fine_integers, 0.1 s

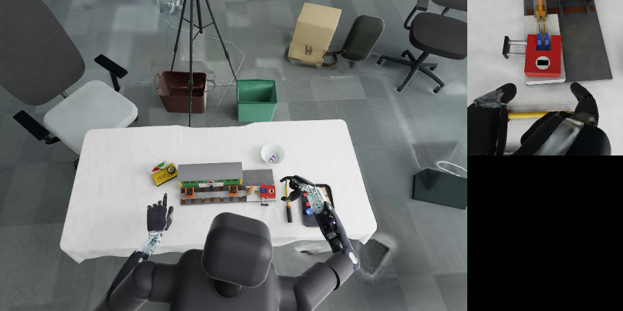R 420 -218 74, -4 62 -79, 100 6 0, 69, tips 18 -2 125, 22 92 147, 6 39 86, -11 34 83, -29 33 81. L 296 264 161, 83 13 -55, 52 20 83, 55, tips -35 -3 127, -37 80 145, -11 34 85, 6 36 82, 22 39 80. Camera -10 -12 1197, 46 2 -89, 7 -100 2
42029,-21776,7360,-17796,-18800,-6145,6869,1785,-161,12517,2173,9240,14680,583,3852,8638,-1131,3437,8278,-2854,3259,8075,29594,26365,16148,13900,18343,8974,5534,-3535,-301,12725,-3659,8002,14466,-1147,3434,8459,612,3615,8248,2200,3851,7957

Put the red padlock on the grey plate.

41893,-20369,6350,-17798,-18817,-6132,7674,1782,-78,12538,2174,9241,14680,583,3852,8638,-1131,3437,8278,-2854,3259,8075,29598,26359,16146,13913,18329,8975,5987,-3551,-213,12739,-3644,7953,14470,-1147,3434,8459,608,3618,8234,2200,3851,7957
